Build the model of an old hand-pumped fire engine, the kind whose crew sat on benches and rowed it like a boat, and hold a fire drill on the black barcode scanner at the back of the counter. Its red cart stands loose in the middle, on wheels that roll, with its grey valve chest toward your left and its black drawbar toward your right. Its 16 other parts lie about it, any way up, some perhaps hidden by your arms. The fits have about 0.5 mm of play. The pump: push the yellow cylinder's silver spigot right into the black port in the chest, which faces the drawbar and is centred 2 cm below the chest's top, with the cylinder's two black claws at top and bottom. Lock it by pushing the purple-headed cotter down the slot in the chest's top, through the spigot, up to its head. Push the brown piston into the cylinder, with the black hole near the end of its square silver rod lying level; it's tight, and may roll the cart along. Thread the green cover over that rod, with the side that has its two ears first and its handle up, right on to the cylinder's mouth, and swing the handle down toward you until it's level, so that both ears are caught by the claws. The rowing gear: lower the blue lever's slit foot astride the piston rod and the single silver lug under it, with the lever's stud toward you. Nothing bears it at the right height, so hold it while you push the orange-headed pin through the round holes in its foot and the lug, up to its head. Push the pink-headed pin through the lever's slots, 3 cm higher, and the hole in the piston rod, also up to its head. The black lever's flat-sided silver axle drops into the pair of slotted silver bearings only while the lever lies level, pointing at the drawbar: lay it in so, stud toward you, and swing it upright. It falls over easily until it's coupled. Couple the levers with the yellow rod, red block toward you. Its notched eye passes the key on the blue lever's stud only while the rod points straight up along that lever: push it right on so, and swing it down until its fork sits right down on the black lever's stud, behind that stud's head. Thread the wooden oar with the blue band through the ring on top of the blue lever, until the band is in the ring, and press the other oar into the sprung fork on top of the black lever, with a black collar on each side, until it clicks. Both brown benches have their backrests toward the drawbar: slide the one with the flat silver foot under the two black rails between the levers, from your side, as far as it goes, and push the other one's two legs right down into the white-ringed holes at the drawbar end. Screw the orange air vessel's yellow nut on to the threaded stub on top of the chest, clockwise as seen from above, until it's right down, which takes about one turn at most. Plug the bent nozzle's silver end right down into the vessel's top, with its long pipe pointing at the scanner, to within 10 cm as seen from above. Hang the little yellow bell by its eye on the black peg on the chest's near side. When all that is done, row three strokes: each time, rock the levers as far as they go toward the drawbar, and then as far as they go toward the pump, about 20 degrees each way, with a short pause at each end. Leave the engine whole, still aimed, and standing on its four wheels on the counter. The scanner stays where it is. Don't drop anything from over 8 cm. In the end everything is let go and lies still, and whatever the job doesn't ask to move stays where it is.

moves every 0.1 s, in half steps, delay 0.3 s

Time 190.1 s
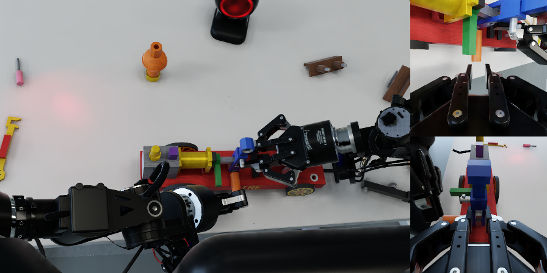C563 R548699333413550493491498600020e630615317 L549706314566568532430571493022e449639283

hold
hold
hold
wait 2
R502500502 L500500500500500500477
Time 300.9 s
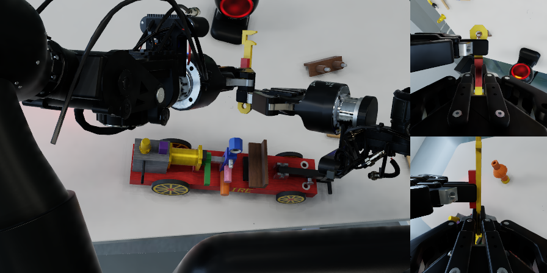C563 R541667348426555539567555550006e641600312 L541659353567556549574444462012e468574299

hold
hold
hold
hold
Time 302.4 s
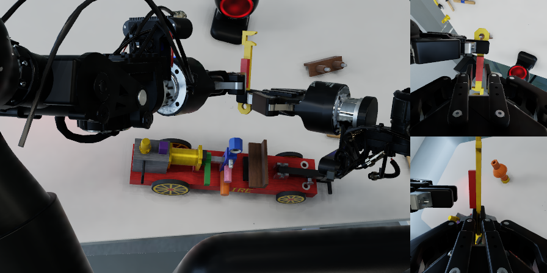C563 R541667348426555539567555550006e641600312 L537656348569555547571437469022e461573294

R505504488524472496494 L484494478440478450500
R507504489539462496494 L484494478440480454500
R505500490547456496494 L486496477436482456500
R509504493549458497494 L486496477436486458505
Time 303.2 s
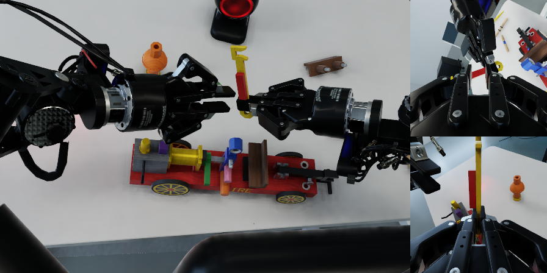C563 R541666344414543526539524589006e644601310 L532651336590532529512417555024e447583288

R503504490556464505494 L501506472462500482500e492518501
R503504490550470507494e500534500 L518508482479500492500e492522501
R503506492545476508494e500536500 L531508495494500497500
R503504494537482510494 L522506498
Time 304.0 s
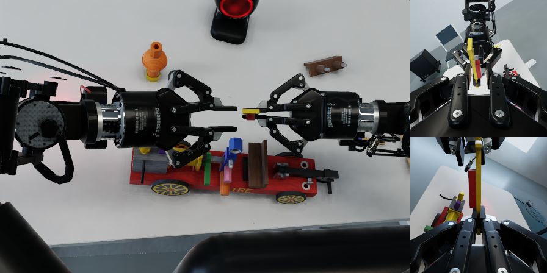C563 R542666339403524505494454589006e643609311 L535652329595522521493449586026e447588291

R498500504
R498500504
R500500504
hold
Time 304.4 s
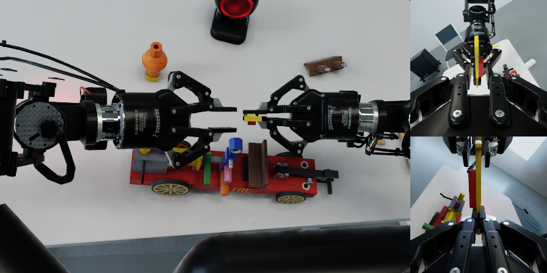C563 R542666338403523504492450586006e643610311 L535653329595522521493450586026e446589290

hold
hold
hold
L516504502
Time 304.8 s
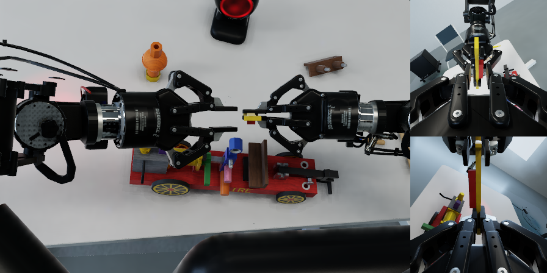C563 R542666339403522504492450586006e643610311 L535652329595522521493449586026e446589290

L530508505500498500500
L538508504
L536508501
L528506501e503518510
L520504502e498518504
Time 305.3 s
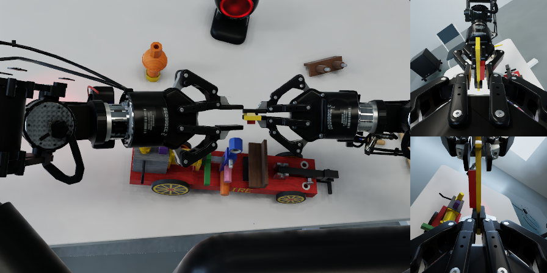C563 R542666339403522505493450586006e643610311 L538653330595522522492449586026e447590292

L506506501498500500473
L500504500500500500473
L500500500500500500485
L500500500500500500486
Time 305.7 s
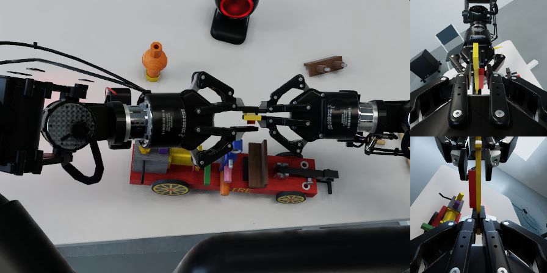C563 R542666339403522505493450586006e643610311 L543654330595522521492449586026e448593294

L500500500500500500486
L502500500500500500486
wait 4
R500498500498500500514
R500498500498500500512
R498500500500500500509
hold
hold
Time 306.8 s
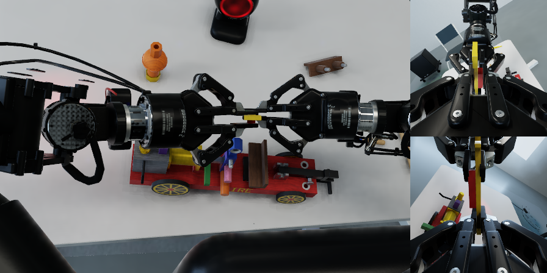C563 R542666339403522505493450586011e643610311 L543654330595522521492449586014e448593294

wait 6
R526494498
R550488499
R576490521507510495500 L500482480492500503490
R587492538513520489500 L500464462482502504490
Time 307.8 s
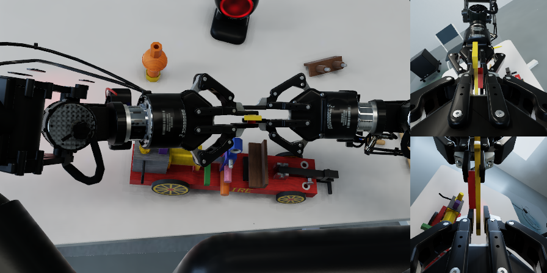C563 R542665339403522504492450586016e644610310 L543654330595522521492449586014e448592294

R592496551518528484500 L499484444473506509490
R589496559522534480500e552474443 L498514440468506515490
R585496558524536476500e546474442 L501544452464506517490
R583498554523536474500 L501558472466506515490
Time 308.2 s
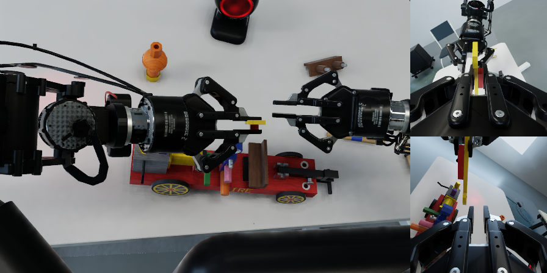C563 R554664341404525511495447585016e650606305 L543651326595525519493456590014e447589292

R580498550523536472500 L500574484466504517490
R575494551525536470500 L499584486464502519490
R574496547523536470500 L502576498473502513490
R574494547521534468500 L501566510481502510490
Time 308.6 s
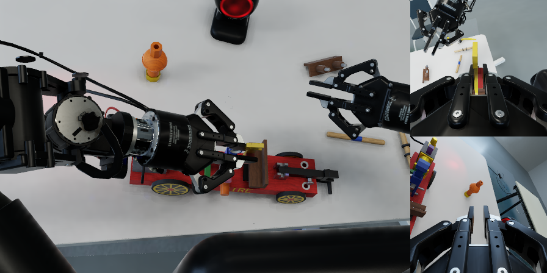C563 R571664353415537538504434575016e659600295 L543658318592538509500479598014e450585292

R574494547519534468500 L502540524491502505490
R572492549519534468500 L503518532
R572496549517530467500 L502506522
R570496549515528469500 L502502504
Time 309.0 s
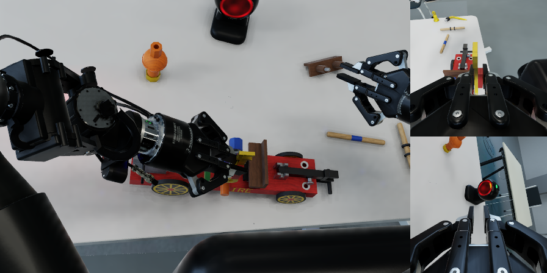C563 R586664364439546564505421561016e662596289 L543673318588548500501499600014e456590300

R562498546511524473500 L500500496
R556498542508520479500
R549498537506514484500
R543498532505510486500
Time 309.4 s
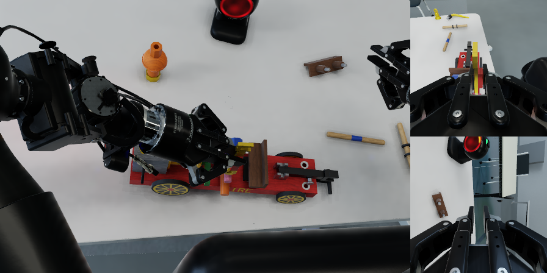C563 R602664374468548582498414550016e662596290 L543675323587549499501499600014e458593301

R526498519503506492500
R508500505
hold
hold
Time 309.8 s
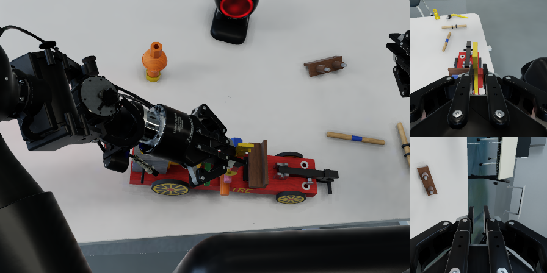C563 R613663382484547587493412547016e660596292 L543675323587549499502499600014e458593301

R498516480491498505500
R494530459485494509500
R496542439474492516500
R497550429466492519500
R501550430462494520500
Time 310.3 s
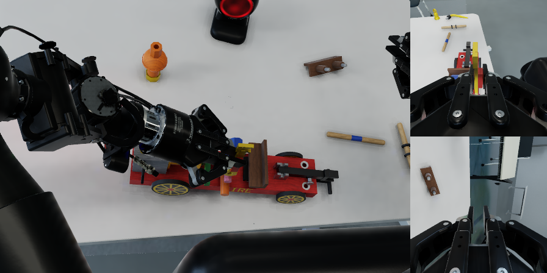C563 R613664381484549586493413548016e660596292 L543675323587549499502499600014e458593301

R498546434460492520500
R500544438456492520500
R500542440456494520500
R500540442456494518505
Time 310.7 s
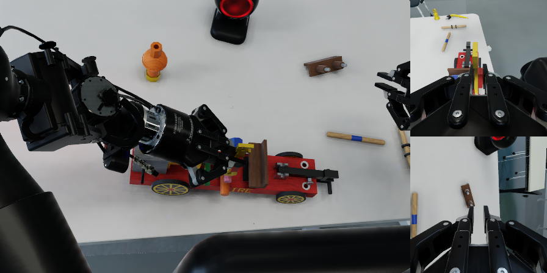C563 R610674367470564571500426567016e663594286 L543675323587549499502499600014e458593301

R498544438452494516505
R496546435452494514500
R492548433455494512500
R492550435459494508500
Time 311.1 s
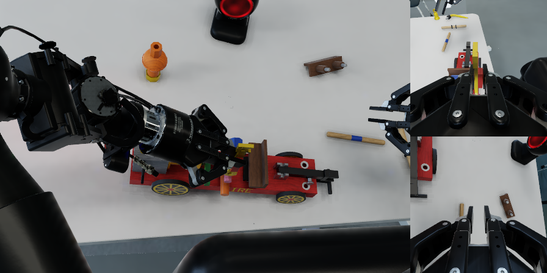C563 R608684352454579541505457590019e664594285 L543675323587549499502499600014e458593301

R492550435461494506500
R489548445469496505500
R486548456480498504500
R481544472488498501500
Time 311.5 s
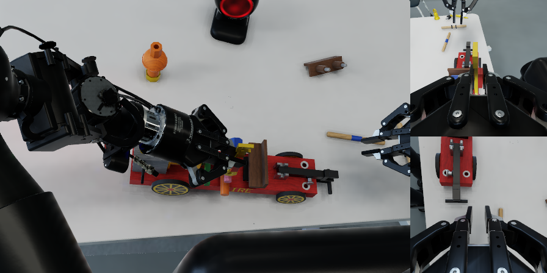C563 R607693338447584512503487599021e662596290 L543675323587549499502499600014e458593301

R479542486
R486524495
R497510494e491498511
R502504498e493494507
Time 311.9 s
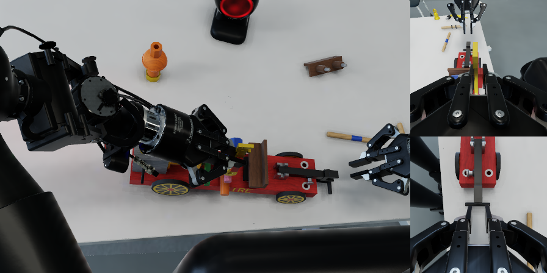C563 R603702331445583501501500600021e659600295 L543675323587549499502499600014e458593301

R500498504
R500498504
hold
hold
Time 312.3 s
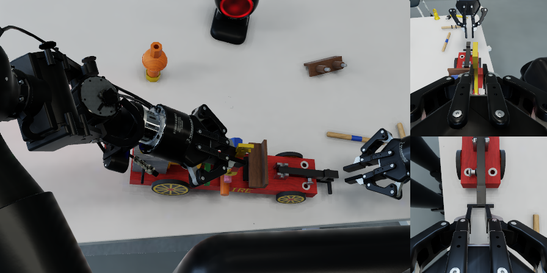C563 R602704330445584500501501600021e657601297 L543675323587549499502499600014e458593301

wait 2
R492514499
R484526500
R478532496
R478530496
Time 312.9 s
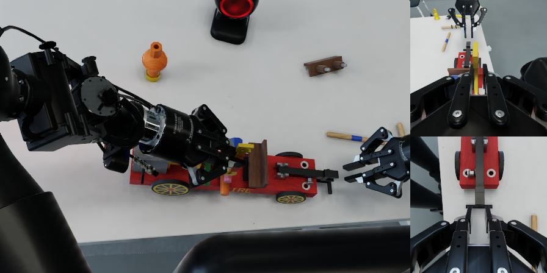C563 R602704331445584501502500600021e657602298 L543675323587549499502499600014e458593301

R482524496
R488516497
R494508499500500502478
R496504500500500502478e493498507
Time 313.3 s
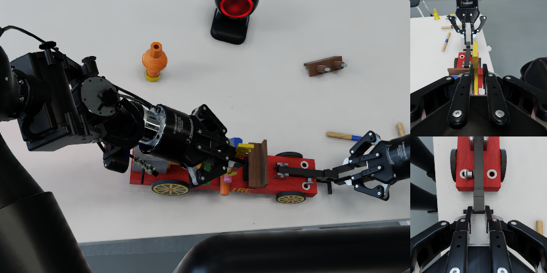C563 R599710331445584501501500600021e655605300 L543675323587549499502499600014e458593301

R498502500500500500486e493494507
R498500500500500498486
R500500500500500500486
hold
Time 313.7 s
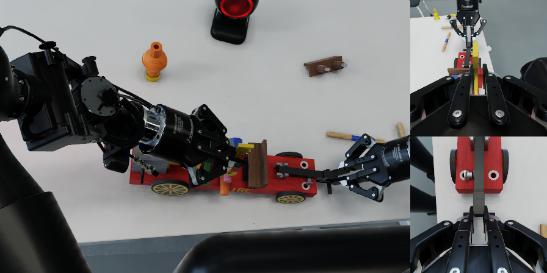C563 R598711331444583500502501600014e654606302 L543675323587549499502499600014e458593301

hold
hold
hold
L500500500498500500490
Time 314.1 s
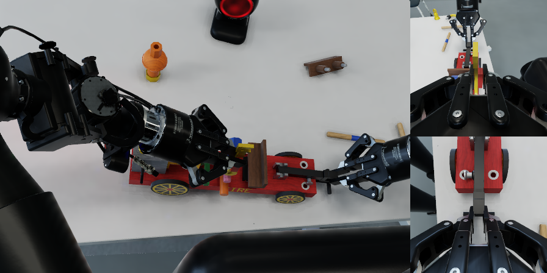C563 R598711331444583500501500600014e654606302 L543675323587549499502499600014e458593301

L500500502
hold
hold
L500500502
L501500506
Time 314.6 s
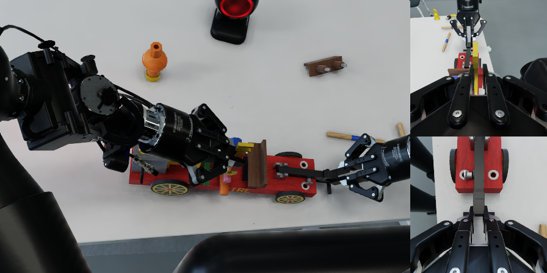C563 R598711331444583500501500600014e654606302 L543675323588548499502500600014e458593301

L501500508
L499500506
L499500506
L499500506
L499500506
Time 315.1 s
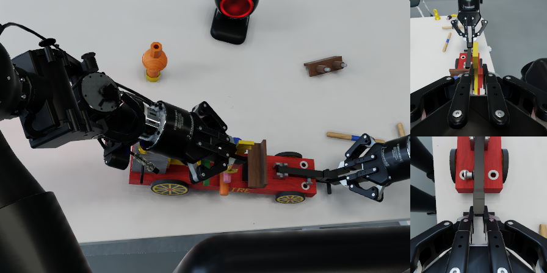C563 R598711331444583500501500600014e654606302 L543675324587548498502500600014e458593302

L499502508
L495502510499500494490
L489500509497500488490
L493500509498498498490
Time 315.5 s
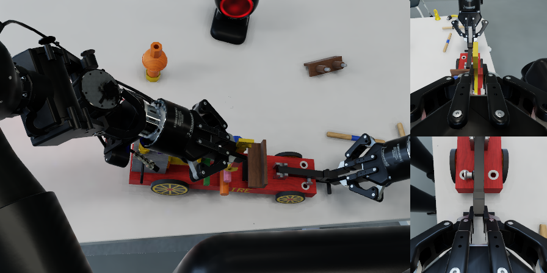C563 R598711331444583500501500600014e654606302 L543675325588548498502500600014e458594302

L501502510499498510490
L500500500500500500490
L500500500500500500490
hold
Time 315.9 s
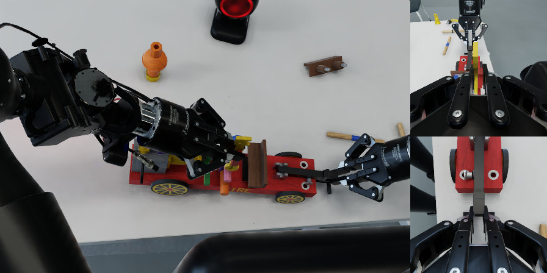C563 R598711331444583500501500600014e654606302 L543674325589545497503502600014e458596302

hold
hold
hold
L501500494502500504490
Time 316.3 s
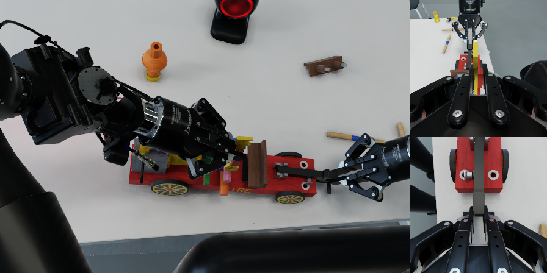C563 R598711331444583500501500600014e654606302 L543675325589546496503503600014e458595302

L500500484503498506490
L499500486
L499498492
hold
hold
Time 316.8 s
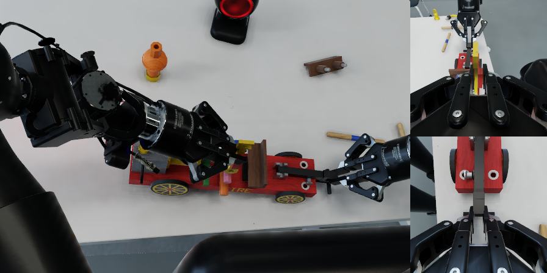C563 R598711331444583500501500600014e654606302 L543675323588548498502501600014e458594302

hold
hold
L498502500
L498502502502502500490
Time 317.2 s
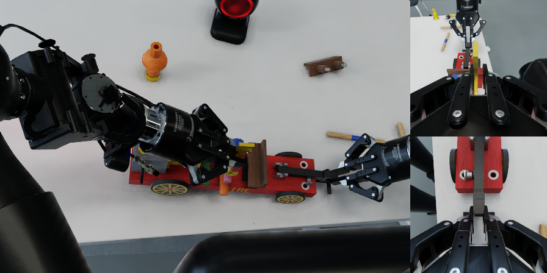C563 R598711331444583500501500600014e654606302 L543675323587549498502501600014e458593302

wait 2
L502502500
L502502502
L502502504
L501500506
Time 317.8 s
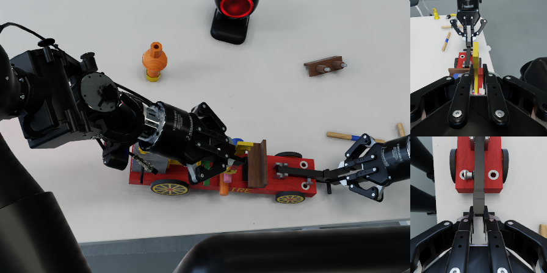C563 R598711331444583500501500600014e654606302 L543675323587549498502500600014e458593302

L501500506
L501500506
L501500508
L501500510
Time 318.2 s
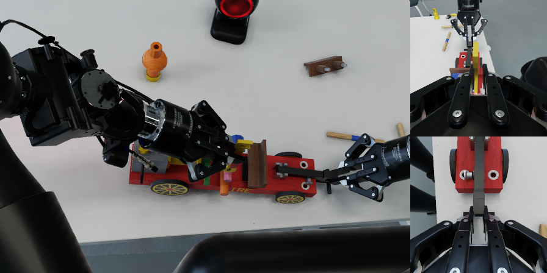C563 R598711331444583500501500600014e654606302 L543675324587549498503500600014e458593302

L507502511497498510490
L511502509496498518490
L513494507500500516490
L505492511502500498490e512492503
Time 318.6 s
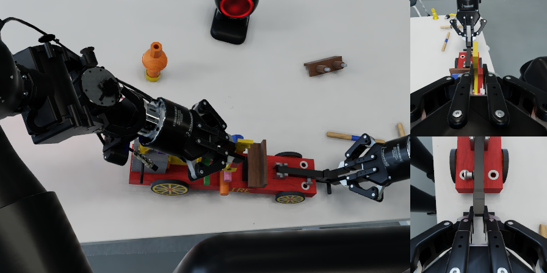C563 R598711331444583500501500600014e654606302 L543675324587550496503502600014e459593302

L497492512502500484490e496518502
L491500511499498490490
L487504509495496489490
L483500506496498484490
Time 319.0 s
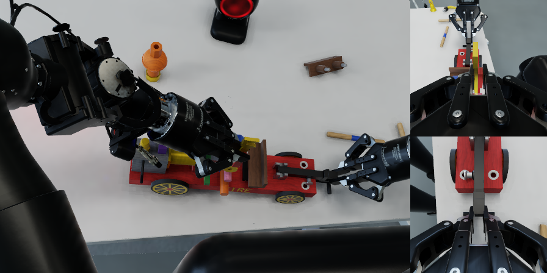C563 R598711331444583500501500600014e654606302 L544675325584555495503503600014e462590303

L481502506496496480490
L493504507496498496490
L505506507499498512490
L510496505501500514490
